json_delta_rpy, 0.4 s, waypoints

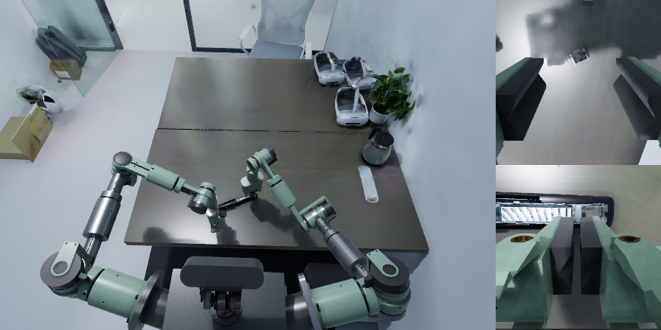R 507 -51 63, 15 0 -99, 45 -89 7, 4. L 360 110 41, 0 0 -100, -99 -10 0, 47. Camera -124 -50 1249, 56 2 -83, 4 -100 1

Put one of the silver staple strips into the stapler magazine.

{"right": {"position": {"x": 1.9, "y": 0.0, "z": -1.7}, "rotation": {"roll": 0.0, "pitch": 0.0, "yaw": -1.5}, "grip": 0.00}, "left": {"position": {"x": 0.0, "y": 0.1, "z": -0.1}, "rotation": {"roll": -0.1, "pitch": -0.1, "yaw": 0.3}, "grip": 0.64}}
